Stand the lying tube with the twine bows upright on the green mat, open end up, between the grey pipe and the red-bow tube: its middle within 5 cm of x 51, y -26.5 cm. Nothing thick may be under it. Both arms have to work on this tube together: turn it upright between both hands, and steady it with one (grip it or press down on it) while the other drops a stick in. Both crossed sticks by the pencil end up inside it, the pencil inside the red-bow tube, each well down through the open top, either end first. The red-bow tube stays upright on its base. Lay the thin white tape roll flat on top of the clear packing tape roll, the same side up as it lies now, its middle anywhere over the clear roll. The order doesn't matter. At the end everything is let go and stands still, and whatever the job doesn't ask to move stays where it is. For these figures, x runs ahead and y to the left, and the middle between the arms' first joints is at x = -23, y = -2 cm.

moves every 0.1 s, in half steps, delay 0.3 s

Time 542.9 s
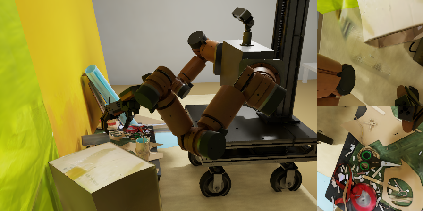C520 R443703707518597482594477473088e525659800 L494636583540590481415544529151e534638537

R524466484
R505490494
hold
hold
hold
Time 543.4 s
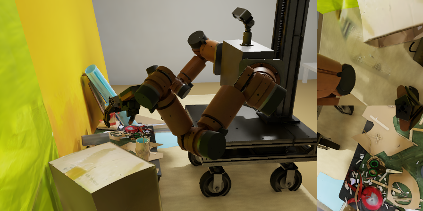C520 R451692703518596481593477473106e525658798 L494636583540590481415544529151e534638537

R510482485502494502500
R519464470501488506500
R529448453501480508500
R536438441503476508500
R527456457501484506500
R517480472500492504500e508502483
R514490477502494504500e512506483
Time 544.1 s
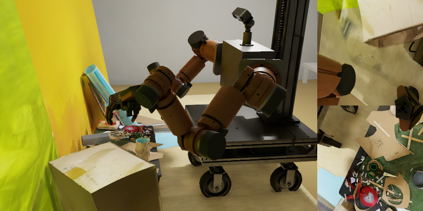C520 R456683695516598485597482484106e523656796 L494636583540590481415544529151e534638537

R516490478500494502500
R514488477500492502500
R514490479502492502500
R514490479502494502500
R507494487e509504489
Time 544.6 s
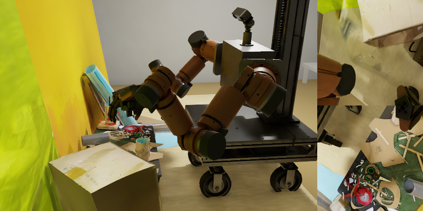C520 R460678688513598487599485492106e523655792 L494636583540590481415544529151e534638537

R508498485500496502505e511506489
R514498479500494502505
R516498478502494502500
R517498476502494502500
R515498475500494502500
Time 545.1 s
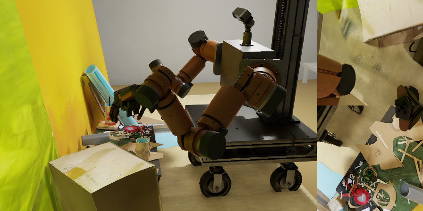C520 R463676683512599489599488497110e524654790 L494636583540590481415544529151e534638537

R514498477500494502500
R516498478502494502500
R509498487
R510500485500496502500
R512502479500494502500
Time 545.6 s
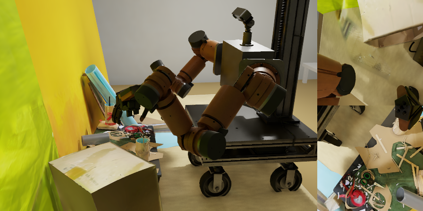C520 R467675677511599490599490503111e525653787 L494636583540590481415544529151e534638537

R514502477502494502500
R516500478502494502500
R517500476500494502500
R515500475500494502500
R514500477502494502500
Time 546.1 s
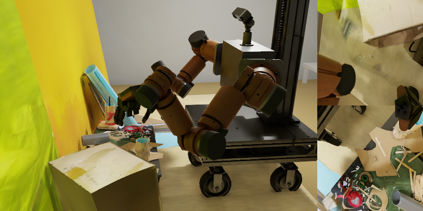C520 R471676672509599492599491507111e525652784 L494636583540590481415544529151e534638537

R509500487
R510500485500496502500
R514502479500494502500
R516502478500494502500
R514500477502496502500
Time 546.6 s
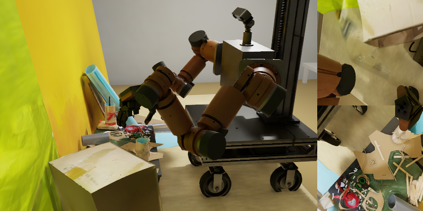C520 R474676666508599493599493512111e526651781 L494636583540590481415544529151e534638537

R514500477502496502500
R514500479500494502500
R512502483500494502500
R510502483
R507506487500498502500
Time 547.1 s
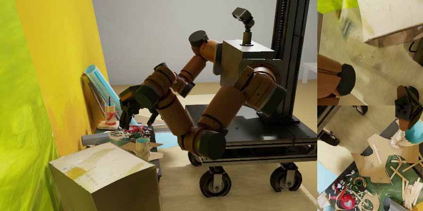C520 R478676660506600493598495517111e527650777 L494636583540590481415544529151e534638537

R507510493
R505512494
R505512494502498500500
R505510494
R503508494
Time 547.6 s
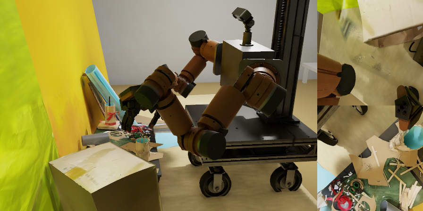C520 R480677657505600493598497520111e528650776 L494636583540590481415544529151e534638537

R502508496
R502508496500498502500e494496503
R502508496e492494503
R500506498
R502506498
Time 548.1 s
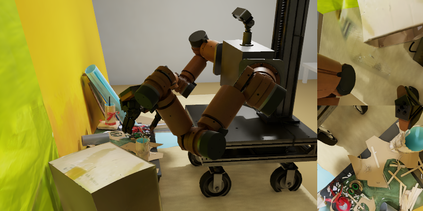C520 R481680655505600494598497521111e529650775 L494636583540590481415544529151e534638537

R502506498
R502504498
R502504498
R500504498
R500504498500498500500
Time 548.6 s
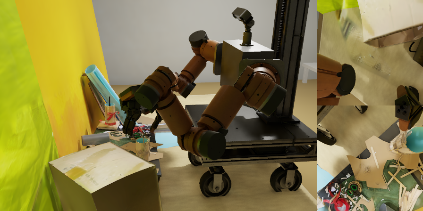C520 R482681655504600494598497521111e528649775 L494636583540590481415544529151e534638537

R502504498
R502504498
R502504498
R500504498
R500504498e494492499
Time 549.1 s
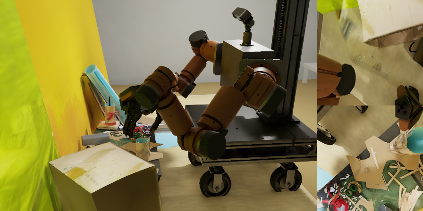C520 R482683654504600494598497522111e529649775 L494636583540590481415544529151e534638537

R502504498e492492499
hold
hold
hold
hold
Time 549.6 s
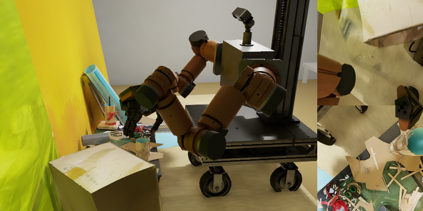C520 R483684654504600494597497522111e528648774 L494636583540590481415544529151e534638537

hold
R500512498500498500495
R500524498500498500495
R500528500
R500526500
R500516500
R500514500
R500516500e496494498
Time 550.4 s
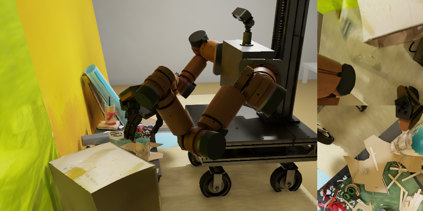C520 R482688654504600494597497523106e529649774 L494636583540590481415544529151e534638537

R502518500e494492499
R498516500
R500514500
R502514500
R500512500
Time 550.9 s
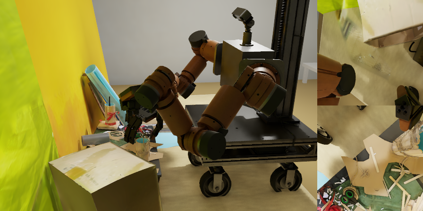C520 R482692653504600494597497523106e530649774 L494636583540590481415544529151e534638537

R500510500
R500510500
R502510500e492490499
R502508500e490488499
R498506502
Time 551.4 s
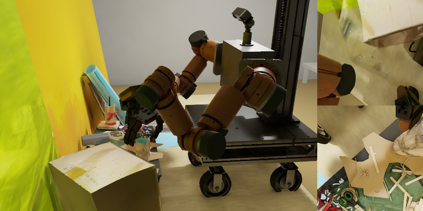C520 R482695654504600494597497523106e531650773 L494636583540590481415544529151e534638537

R498506500
R500506500
R502506500
R500506500
R500504500
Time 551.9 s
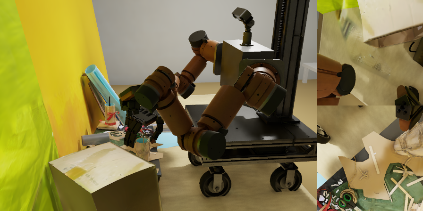C520 R482697654504600494597497523106e530648773 L494636583540590481415544529151e534638537

R500504500500500500495
R500504498500500500495e492488497
R500506498e490488497
R498504502
R498504500
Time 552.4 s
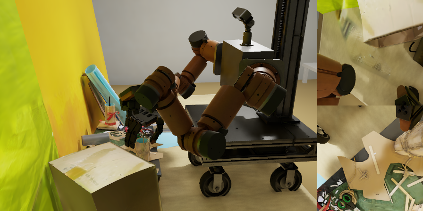C520 R482699653504600494597497523101e530649773 L494636583540590481415544529151e534638537

R498506500
hold
R500502498500500500460
R498500498500500500460
R500500498500500500487
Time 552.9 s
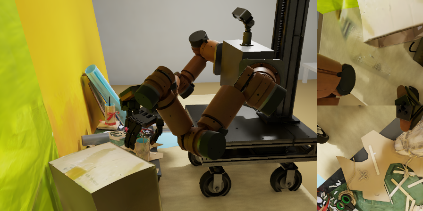C520 R482700653504600494597497523101e529647772 L494636583540590481415544529151e534638537

R500500500500500500492
Re494492499
hold
hold
hold
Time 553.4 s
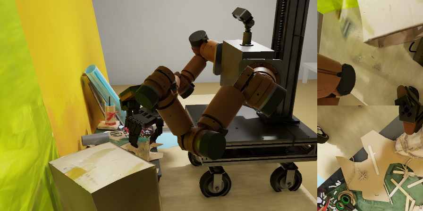C520 R482700653504600494597497523051e530647772 L494636583540590481415544529151e534638537

hold
hold
hold
hold
hold
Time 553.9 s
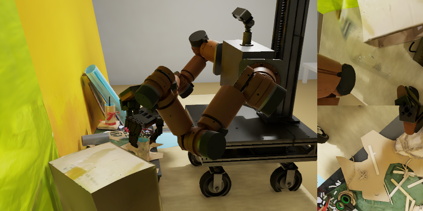C520 R482700653504600494597498523052e529646772 L494636583540590481415544529151e534638537

R500484500
R502466500
R496448504
R489438509500502500500
R473440525500506500500
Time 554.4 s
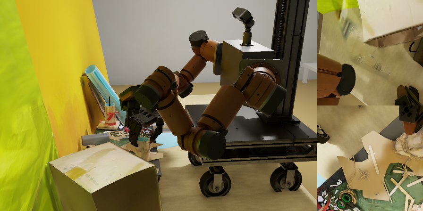C520 R482698653504600495597498523052e527645773 L494636583540590481415544529151e534638537

R460444538500510500500
R451448545500512500500e483506530
R451450547498512500500e489514531
R475474528498506498500
R493494505
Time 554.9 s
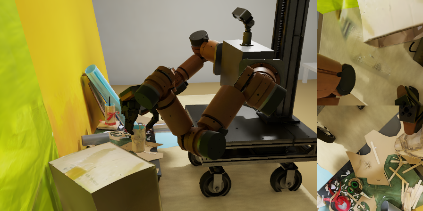C520 R475682660503600495598498518052e520641778 L494636583540590481415544529151e534638537

hold
hold
hold
hold
R493502509498504498500
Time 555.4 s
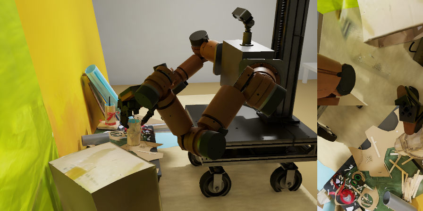C520 R470678664503600495599498514052e518643781 L494636583540590481415544529151e534638537

R484502518
R482502522500506500500
R482500522500506500500e515526510
R488500517e517528508
R488502517498504498500
R484502520500506500500
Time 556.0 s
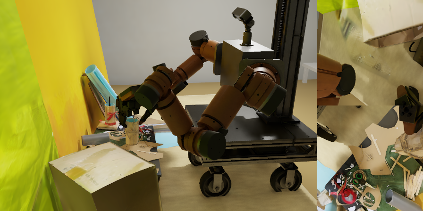C520 R467678668503600494599497510052e518644783 L494636583540590481415544529151e534638537

R482500520500506500500
R482500520
R482500520500504500500e509516509
R482500522500506500500e511518507
R484502518
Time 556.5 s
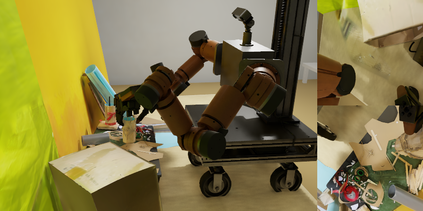C520 R463678673504600494600497506052e520648786 L494636583540590481415544529151e534638537

R486502515500502500500
R486500517500504500500
R484500518500506500500
R482500520
R482500520500504500500e507512507
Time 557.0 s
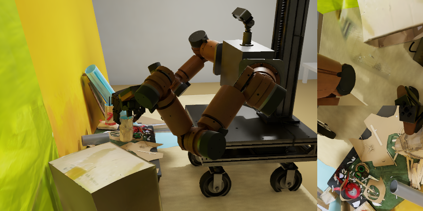C520 R459678678503600493600497503052e520650788 L494636583540590481415544529151e534638537

R480500522500506500500e510514505
R484502520
R482500522500504500500
R486500515
R487500513500504500500
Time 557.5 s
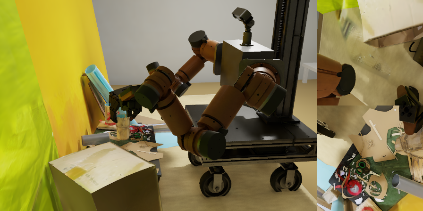C520 R454678684503600493600497498052e521652790 L494636583540590481415544529151e534638537

R484500520500506500500
R482500522
R482500520500504500500
R482502522500506500500e508510503
R482502520e508510503
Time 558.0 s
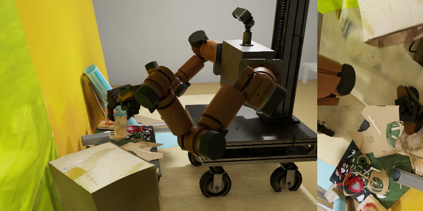C520 R450678689503600493600497495052e521652793 L494636583540590481415544529151e534638537

R482500518500504500500
R486500515
R488500515500504500500
R484500520500506500500
R482500522
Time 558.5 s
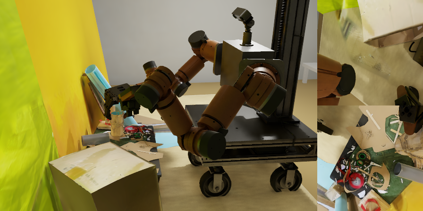C520 R445678694502600493600497491052e521653795 L494636583540590481415544529151e534638537

R482500520500504500500
R480500522500506500500
R482500522
R482502520500504500500
R486502515e508508497
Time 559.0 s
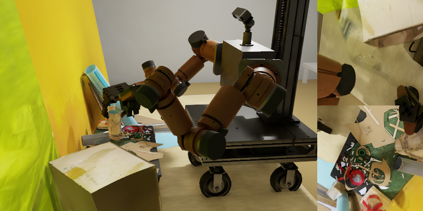C520 R441678699502600493599497486052e520654797 L494636583540590481415544529151e534638537

R486500515500504500500e508510497
R484500518498506498500
R482500520
R482500520500504500500
R482500522500506500500
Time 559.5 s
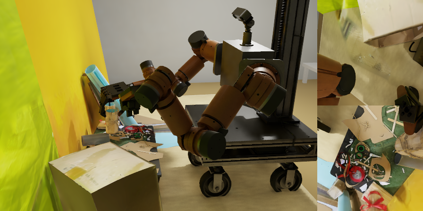C520 R436678704502600493598497483052e521654798 L494636583540590481415544529151e534638537

R482500522500506500500
R480500522
R486502515500502500500
R486502515500504500500e506508497
R484500520500506500500e506508497
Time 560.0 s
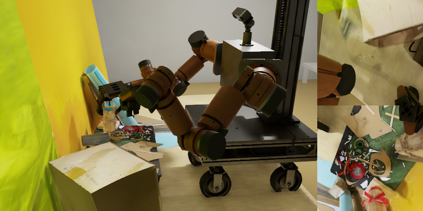C520 R431678709502600492598496478052e520654800 L494636583540590481415544529151e534638537

R484500520
R482500520500504500500
R482500522502506500500
R482500520502506500500
R482500520
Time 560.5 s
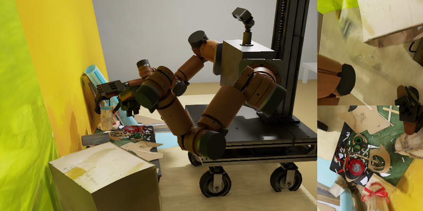C520 R427678714502600492597496475052e520655801 L494636583540590481415544529151e534638537

R486500515500502500500
R486500517500504500500e506506497
R482500520500506500500e506506497
R484502518
R482500520500504500500
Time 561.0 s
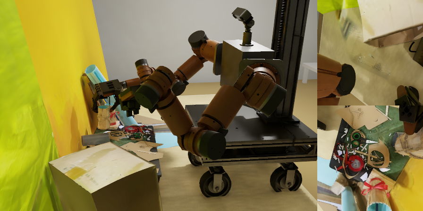C520 R423678719501600493596497471052e519654802 L494636583540590481415544529151e534638537

R482500522500506500500
R482500522
R482500522500504500500
R486500515
R487506513500504500500
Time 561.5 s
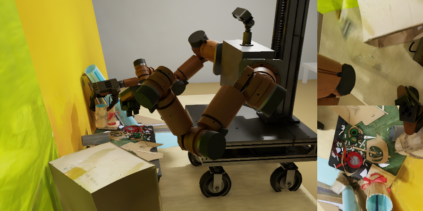C520 R418679725501600493594496467052e519654802 L494636583540590481415544529151e534638537

R484512518e507508495
R484512518500504500500e506508497
R486514517498506500500
R484512518
R486510517500504500500
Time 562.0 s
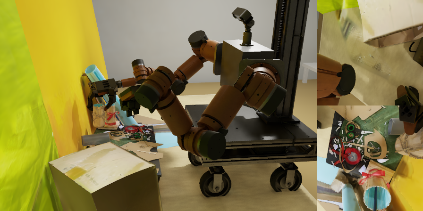C520 R414680730501600493593497464052e519654802 L494636583540590481415544529151e534638537

R493516509
R500522502
R500522502
R500518502
R500516500
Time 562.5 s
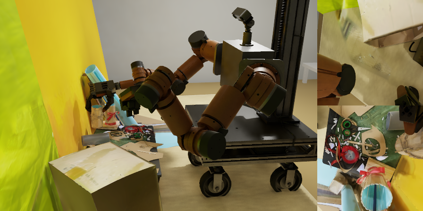C520 R411684733500600492592497461053e519655802 L494636583540590481415544529151e534638537

R500516500
R500514500
R500512500
R500510500
R500510500
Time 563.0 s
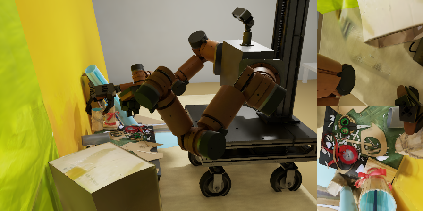C520 R411688733500600492592497461052e520656802 L494636583540590481415544529151e534638537

R500510500
R500510502
R500508502
R500508500
R500506500
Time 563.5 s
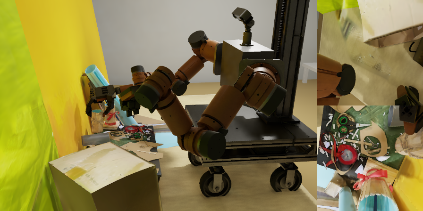C520 R411691733500600492592497461052e521657801 L494636583540590481415544529151e534638537

R500506500
R500506500
R502506500
R500504500e495494506
R500504500e493494505
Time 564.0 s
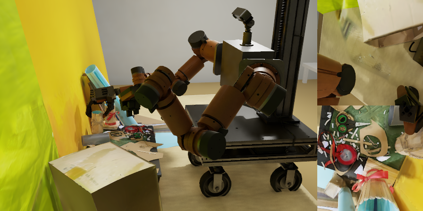C520 R411693733500600492592497461052e521657801 L494636583540590481415544529151e534638537

R500504502
R500506500
R500506500
R500506500
R500504500
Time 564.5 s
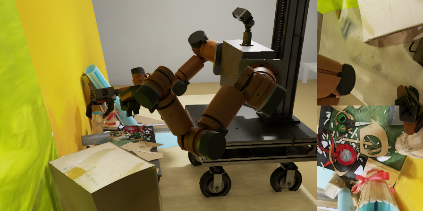C520 R411694733500600492592497461052e521656802 L494636583540590481415544529151e534638537

R500504500
hold
hold
hold
hold
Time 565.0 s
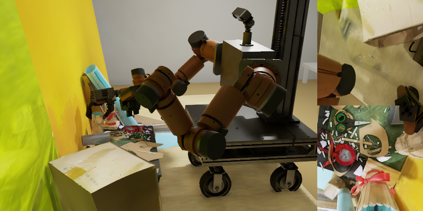C520 R411695733500600492592497461052e521656801 L494636583540590481415544529151e534638537

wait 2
R500502500
R498504500502500498500
R498504500
R498504500500500498500
R498504500
hold
R498502500500500498500
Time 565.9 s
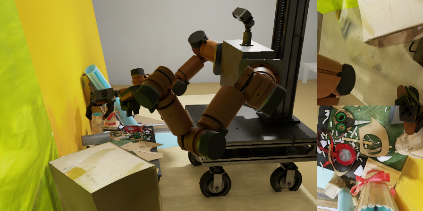C520 R410696733502600493592496461052e521656801 L494636583540590481415544529151e534638537

R498504500
R498504500500500498500
R498504502
R498504500500500498500
hold
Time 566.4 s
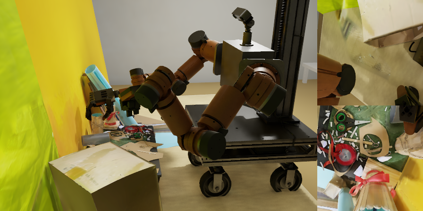C520 R410697733503600493592495461052e520655801 L494636583540590481415544529151e534638537

R500502500
R500504500
R500506500
hold
hold
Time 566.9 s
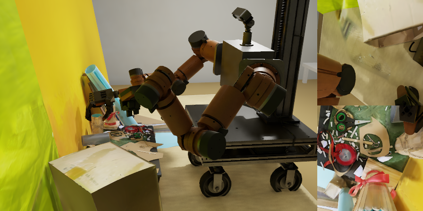C520 R410698733504600493592494461052e519655800 L494636583540590481415544529151e534638537

R500504500
R500506500
hold
R500502500
R500504500
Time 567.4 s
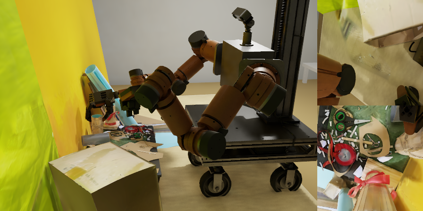C520 R410699733504600493592494461052e520655800 L494636583540590481415544529151e534638537

R500506500
Re494494503
R500502500e493494505
R500500500
R500500500
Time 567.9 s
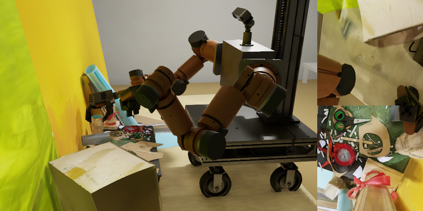C520 R410700733504600493592493461052e520655800 L494636583540590481415544529151e534638537

hold
hold
hold
R500500500500500500524
R500500500500500500525
